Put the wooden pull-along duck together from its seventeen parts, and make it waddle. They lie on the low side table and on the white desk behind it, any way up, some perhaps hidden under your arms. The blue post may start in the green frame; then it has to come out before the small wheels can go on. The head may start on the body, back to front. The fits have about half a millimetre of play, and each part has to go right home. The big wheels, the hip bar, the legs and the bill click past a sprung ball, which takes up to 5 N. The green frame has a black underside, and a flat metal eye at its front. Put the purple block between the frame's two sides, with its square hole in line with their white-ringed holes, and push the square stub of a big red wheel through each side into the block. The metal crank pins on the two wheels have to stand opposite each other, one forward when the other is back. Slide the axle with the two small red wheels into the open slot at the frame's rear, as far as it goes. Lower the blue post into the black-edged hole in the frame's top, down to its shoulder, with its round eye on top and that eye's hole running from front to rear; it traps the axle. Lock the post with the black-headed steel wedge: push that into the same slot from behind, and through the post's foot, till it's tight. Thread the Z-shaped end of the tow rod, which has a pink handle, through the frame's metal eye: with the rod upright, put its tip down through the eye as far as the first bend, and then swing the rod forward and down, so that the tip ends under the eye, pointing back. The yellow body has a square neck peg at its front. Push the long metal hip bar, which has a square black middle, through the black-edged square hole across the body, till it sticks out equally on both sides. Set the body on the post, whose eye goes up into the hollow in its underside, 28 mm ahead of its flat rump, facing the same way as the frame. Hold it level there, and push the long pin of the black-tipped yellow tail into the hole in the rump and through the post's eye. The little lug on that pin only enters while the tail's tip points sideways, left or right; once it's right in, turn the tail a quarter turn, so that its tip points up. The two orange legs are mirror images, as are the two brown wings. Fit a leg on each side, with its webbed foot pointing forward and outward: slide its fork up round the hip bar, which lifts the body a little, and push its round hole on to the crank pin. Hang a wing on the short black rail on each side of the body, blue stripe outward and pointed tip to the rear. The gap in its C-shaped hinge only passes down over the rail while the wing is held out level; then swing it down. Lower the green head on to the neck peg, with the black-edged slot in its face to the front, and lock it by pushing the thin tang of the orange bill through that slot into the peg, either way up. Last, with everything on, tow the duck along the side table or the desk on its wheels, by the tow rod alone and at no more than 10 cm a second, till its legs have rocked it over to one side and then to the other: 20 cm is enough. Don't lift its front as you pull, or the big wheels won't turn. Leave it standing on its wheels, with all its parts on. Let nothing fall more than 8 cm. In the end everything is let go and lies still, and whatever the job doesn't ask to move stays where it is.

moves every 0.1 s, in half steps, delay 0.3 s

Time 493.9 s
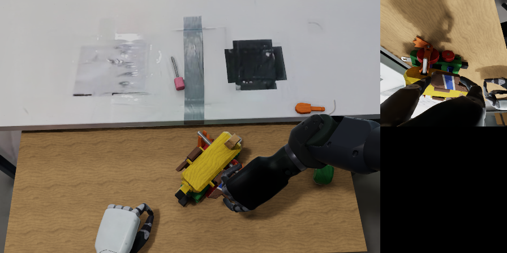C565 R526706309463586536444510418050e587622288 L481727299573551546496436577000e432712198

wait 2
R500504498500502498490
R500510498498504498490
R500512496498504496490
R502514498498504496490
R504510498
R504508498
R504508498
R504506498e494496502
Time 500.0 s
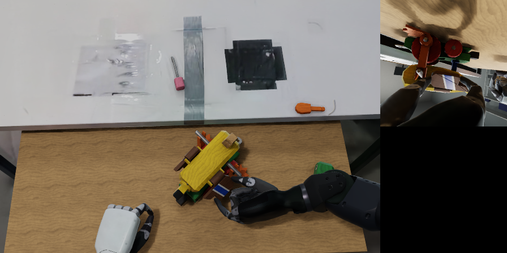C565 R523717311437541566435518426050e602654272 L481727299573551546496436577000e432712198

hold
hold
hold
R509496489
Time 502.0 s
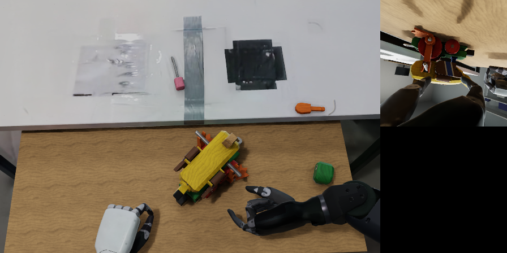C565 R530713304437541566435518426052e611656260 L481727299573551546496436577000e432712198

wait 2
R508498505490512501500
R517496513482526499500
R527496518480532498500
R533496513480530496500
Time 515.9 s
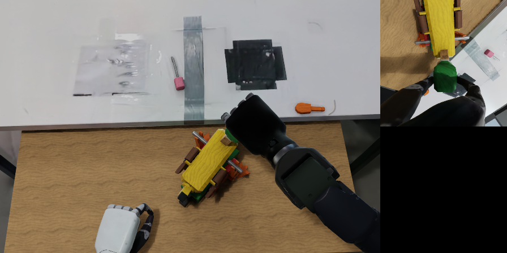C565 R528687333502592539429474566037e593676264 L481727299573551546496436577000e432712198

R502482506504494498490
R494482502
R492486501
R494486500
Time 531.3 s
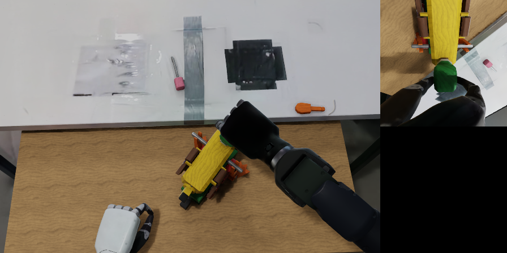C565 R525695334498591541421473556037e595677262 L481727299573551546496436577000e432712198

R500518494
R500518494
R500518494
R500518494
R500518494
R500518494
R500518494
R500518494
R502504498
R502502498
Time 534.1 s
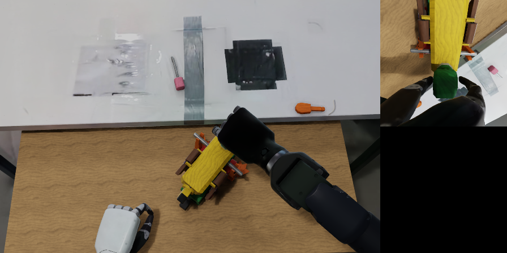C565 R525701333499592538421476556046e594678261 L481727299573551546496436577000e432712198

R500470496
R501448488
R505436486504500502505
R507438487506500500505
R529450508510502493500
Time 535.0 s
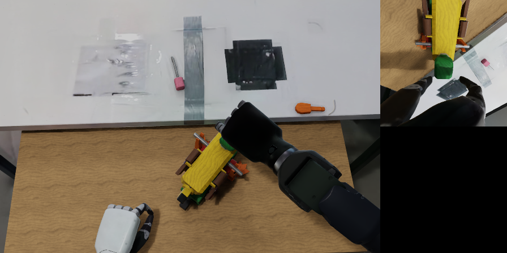C565 R527688331500591542420475555048e597673262 L481727299573551546496436577000e432712198

R567534531501504484500
R566544525499504486500
R560554517497504486500
R559560515495504486500
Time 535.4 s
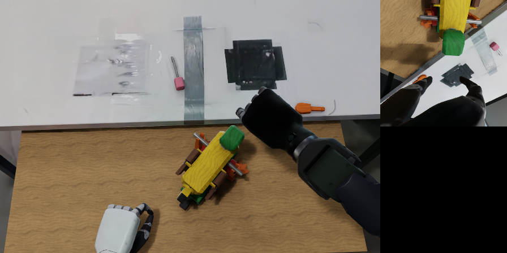C565 R538687338508588547420478556048e602669262 L481727299573551546496436577000e432712198

R557562516495502486500e519482492
R560560517497502486500e518478497
R564560517497504484500
R558548530503502486500
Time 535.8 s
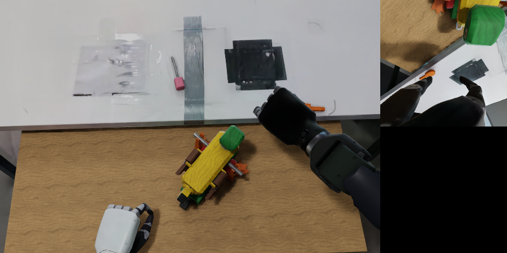C565 R548696342516587546419485557048e605667260 L481727299573551546496436577000e432712198

R551542538505498486500
R543540535505496486500e499480518
R530526524503498490500e501476518
R524514524505496488500
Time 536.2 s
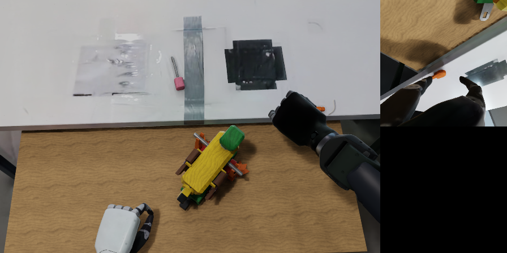C565 R559706347524585546419492558048e607665259 L481727299573551546496436577000e432712198

R522506530507496489500
R520508529507496489500
R514508521505496492500
R505510516502496494500e495482516
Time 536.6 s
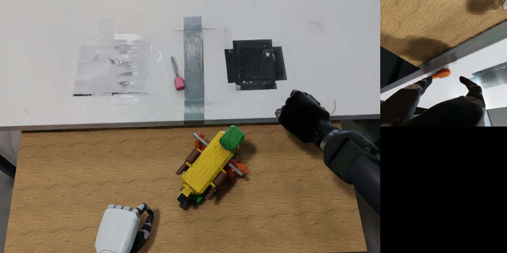C565 R565711352529582550417496555048e606663262 L481727299573551546496436577000e432712198

R505508514502496494500e497480516
R509502515504496494500
R509500517506496496500
R511502515506498496500
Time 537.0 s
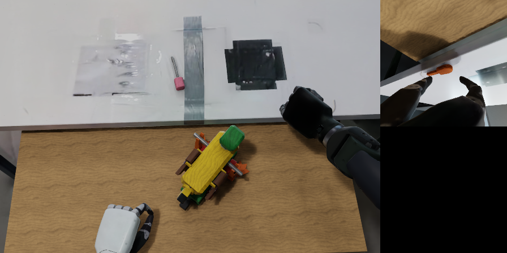C565 R567713355532579552415499553048e605661264 L481727299573551546496436577000e432712198

R507504510
R500502504
Re499490508
Re500490506
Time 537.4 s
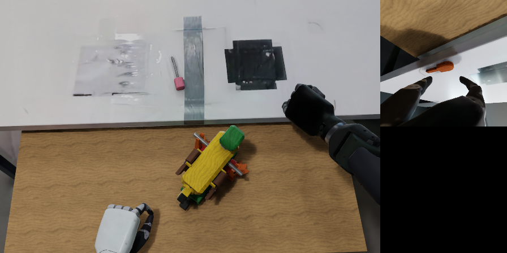C565 R569713358533577555414500552048e604660266 L481727299573551546496436577000e432712198

hold
R500496504
R500500500
hold
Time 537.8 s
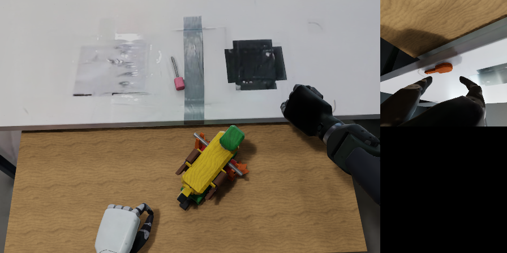C565 R569714358533576555414501551048e604659266 L481727299573551546496436577000e432712198

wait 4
R504514506
R507526510498500498500
R511532509
R500528506
R500522506
R500520506
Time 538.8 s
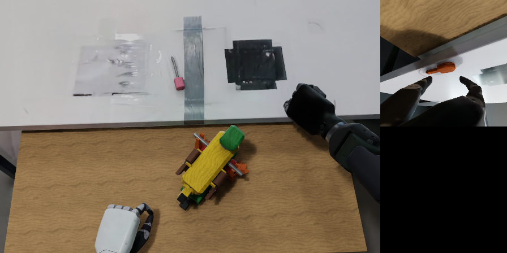C565 R571716359534576555414501552048e603660267 L481727299573551546496436577000e432712198

R500520504
R498516502
R498512504
R499512508e491496513
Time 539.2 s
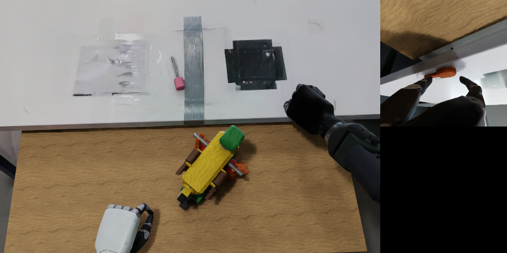C565 R572719361534576555415501552048e601661268 L481727299573551546496436577000e432712198

R498510506
R498504502
hold
R496502500502500500460
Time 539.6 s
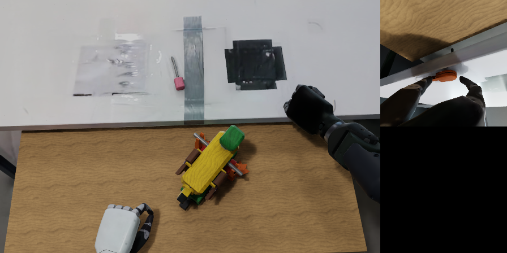C565 R572721362534576555414502551048e600662269 L481727299573551546496436577000e432712198

R496502500502500500460
R498504498500498502469
R496502498498498502469
R498502500498500500469
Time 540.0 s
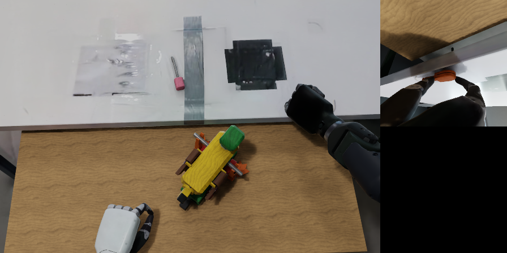C565 R573721362535576555414501552036e599661270 L481727299573551546496436577000e432712198

hold
hold
hold
hold
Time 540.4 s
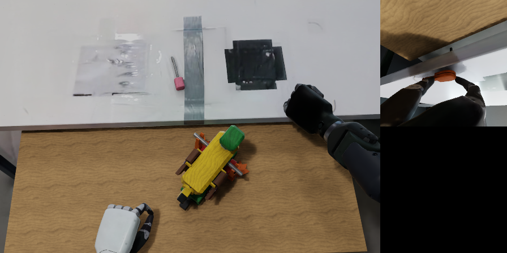C565 R572721362533576556414501551036e599661270 L481727299573551546496436577000e432712198

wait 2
R503488492500502500490
R505476484500504500490
R503480458500518500490
R505486435502530500490
R496500446500518502490
R494510448500518502490
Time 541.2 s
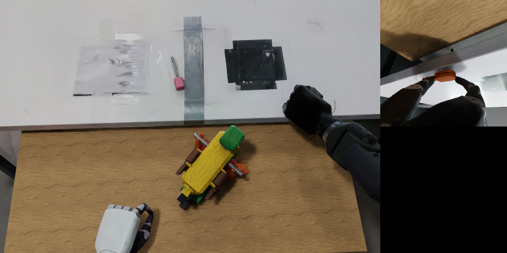C565 R572719360536576554416502554036e601661269 L481727299573551546496436577000e432712198

R502506450502532500490
R492506442502534504490
R487516439500534504490
R487520441498534504490e477570462
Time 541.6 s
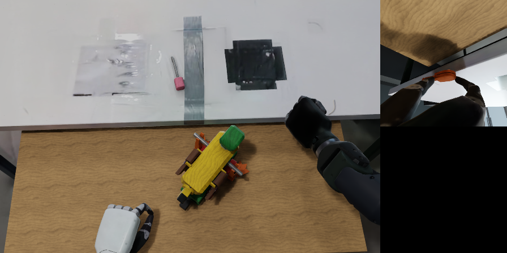C565 R573719351546576546427502568036e605663263 L481727299573551546496436577000e432712198

R484522443498534504490e467580458
R485532441499536508490
R485536439498536506490
R488530445500536504490
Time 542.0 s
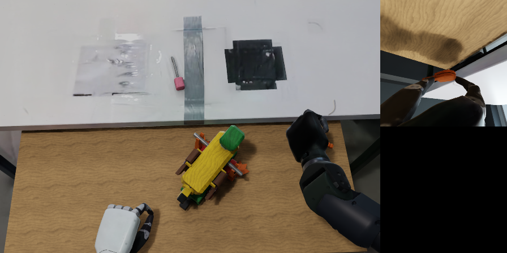C565 R574719341557574534447502585036e603671258 L481727299573551546496436577000e432712198

R486526447500536504490e443572462
R486528447500536506490e436574457
R486534443499538508490
R488532443498538506490
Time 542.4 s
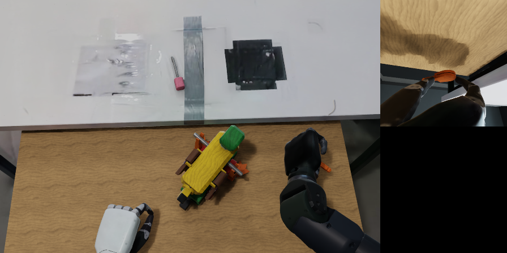C565 R573724331564574519470501595036e596683253 L481727299573551546496436577000e432712198

R488526445498538506490
R490524447498538506490
R490530445497536508490
R489528457495524508490
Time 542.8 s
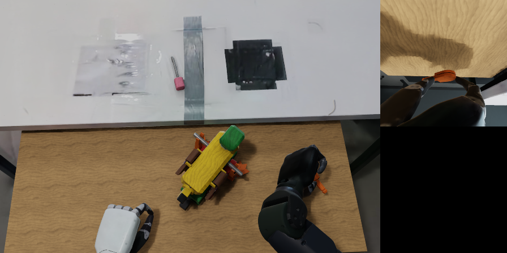C565 R573727321567575504495500600036e583695246 L481727299573551546496436577000e432712198

R491522465496520506490e425526466
R496514470500520502490e430520471
R494514472500520504490
R492514479498512504490
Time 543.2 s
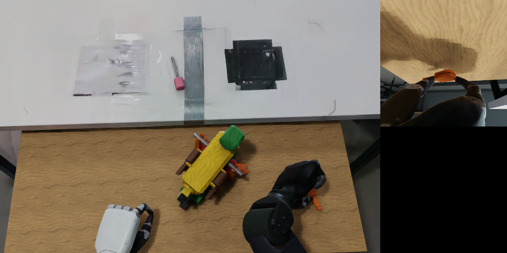C565 R572730314564576490515500599036e566705237 L481727299573551546496436577000e432712198

R497510486500510502490e455508483
R503510488500510500490e448508480
R495518484498508502490
R497516486500506502490
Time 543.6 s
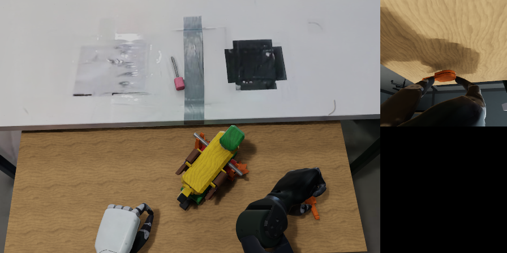C565 R571732310563576484525501597036e557707234 L481727299573551546496436577000e432712198

R499512490500506500490e459504483
R502504494e463502487
R496508494
hold
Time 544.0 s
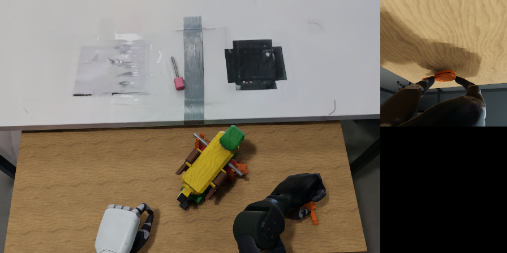C565 R571734307562576480529501596036e550708231 L481727299573551546496436577000e432712198

hold
hold
hold
hold
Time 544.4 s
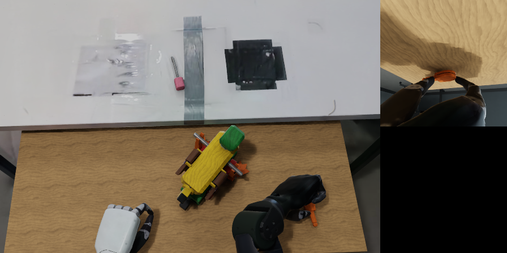C565 R571735307561577479531502595036e546708230 L481727299573551546496436577000e432712198

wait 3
R498502500504500500490
R498506500
R496512498504500500490
R498512498e469500484
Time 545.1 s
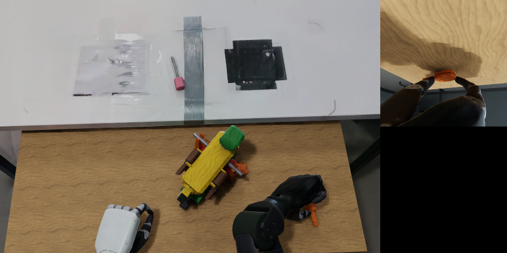C565 R571735307561576479531501595036e546708230 L481727299573551546496436577000e432712198

R498508498e469500488
R494508494
R496504498500500502519
R498502500500500500519
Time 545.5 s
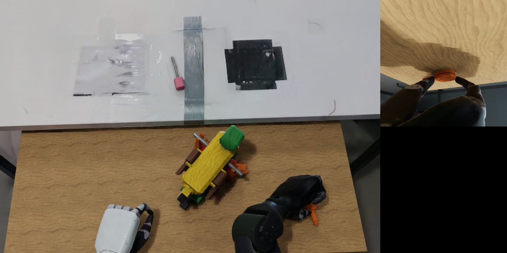C565 R571736307562576482530497595036e544709228 L481727299573551546496436577000e432712198

R498502498500500500515
R500502498500500500505
hold
hold
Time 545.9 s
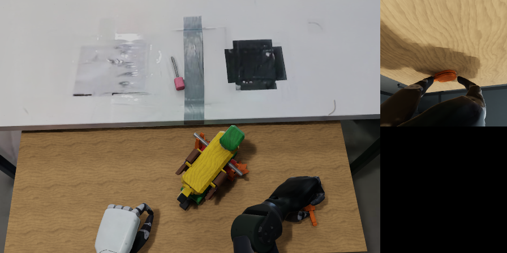C565 R571737307562577482531498595043e542708228 L481727299573551546496436577000e432712198

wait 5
R486482505500496502500
R475464510500494502500
R479466508498486504500
R486478503496476504500
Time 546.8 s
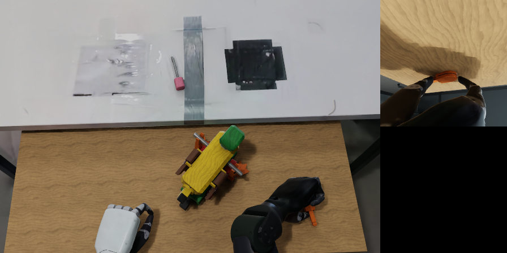C565 R571737307562577482530498595044e542709228 L481727299573551546496436577000e432712198

R498484500496468506496
R510488495496464504500
R515486493496464502500
R515486493494464502500e560500473
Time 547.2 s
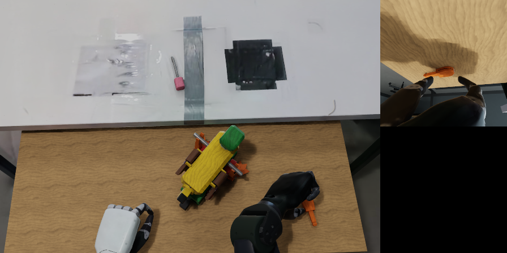C565 R566732308560579488518501598044e544709227 L481727299573551546496436577000e432712198

R516486495494464502500e571496479
R518486495496464504500
R520488494496464502500
R522488494496464502500e612474491
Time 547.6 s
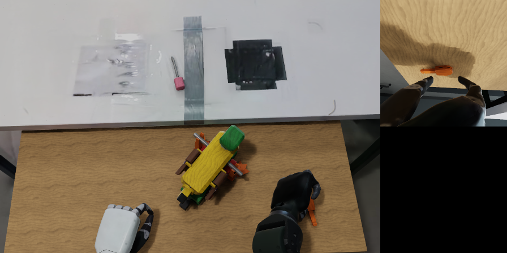C565 R566730308558582501492505600044e555709222 L481727299573551546496436577000e432712198

R520488496496464502500e622464499
R524486500496462498500
R520488502496462500500
R518488503496462500500
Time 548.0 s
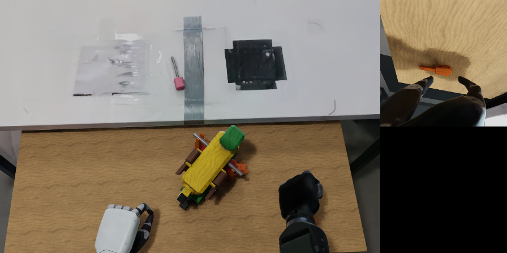C565 R567729306550586512466507594044e571706219 L481727299573551546496436577000e432712198

R520492502496464500500e609436512
R522492502496464502500e612424517
R526494502496464498500
R524496502496464498500
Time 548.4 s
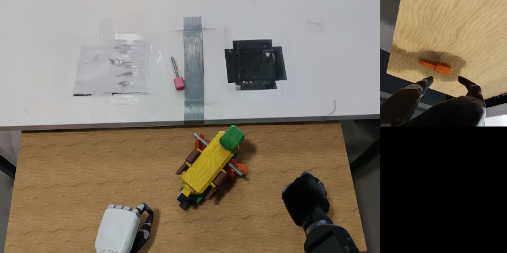C565 R567728306542588522442507581044e589699219 L481727299573551546496436577000e432712198

R518500501494462500500e574426524
R516502499492462503500e577412534
R524500502494462500500
R525498506496464500500
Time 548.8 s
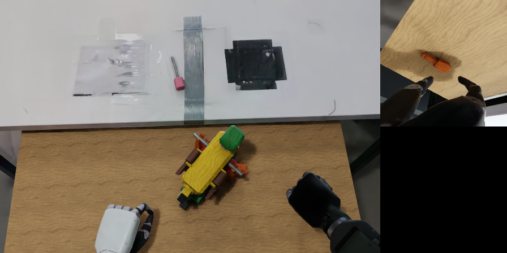C565 R568727306531590530423506563044e605687221 L481727299573551546496436577000e432712198

R522502504494464500500
R520502504494462500500e539400567
R523500506494462498500
R523496512496464498500
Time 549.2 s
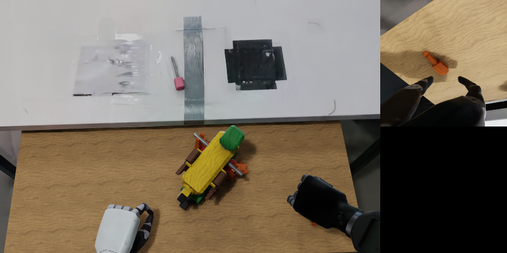C565 R569728305518593533409503540044e617671229 L481727299573551546496436577000e432712198

R519494517498464500500
R517498513496462500500
R515496515498478498500
R513494517502492496500
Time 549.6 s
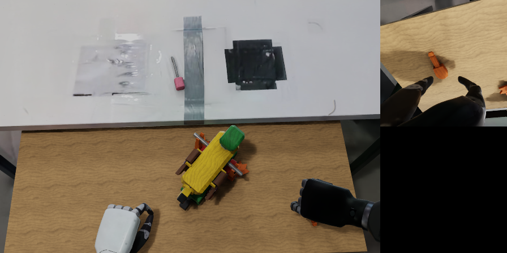C565 R570729304505595532401500515044e621656240 L481727299573551546496436577000e432712198

R503494510
hold
hold
hold
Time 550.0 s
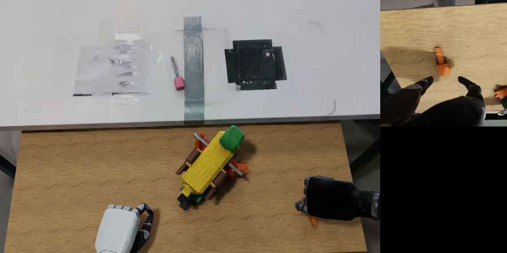C565 R572729306500595532400500502044e620650248 L481727299573551546496436577000e432712198

hold
R500514506
R501524508500496500500
R496526506
R494522506500496500500e486496529
R494518506e486488531
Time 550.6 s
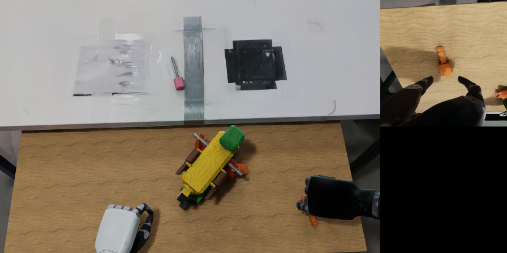C565 R573730307501595532400501501044e620650249 L481727299573551546496436577000e432712198

R497514508
R497506512
R496510506
R496514504e488492525
